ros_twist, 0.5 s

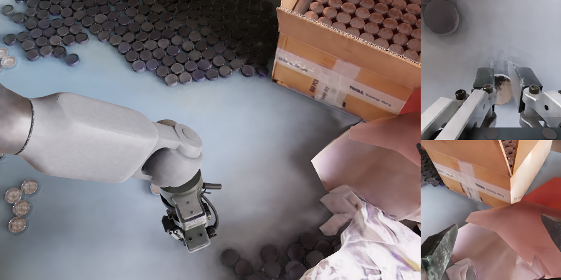R 532 -321 265, 77 24 -60, 30 -96 0, 88. L 350 89 21, -21 -13 -97, -52 85 0, 16. Camera 114 13 957, 46 8 -89, 17 -99 0

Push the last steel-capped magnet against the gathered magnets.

right_twist: {linear: {x: 0.000, y: 0.000, z: 0.000}, angular: {x: 0.00, y: 0.00, z: 0.00}}
right_gripper: {position: 0.088}
left_twist: {linear: {x: 0.041, y: 0.021, z: -0.028}, angular: {x: 0.00, y: 0.02, z: 0.02}}
left_gripper: {position: 0.015}
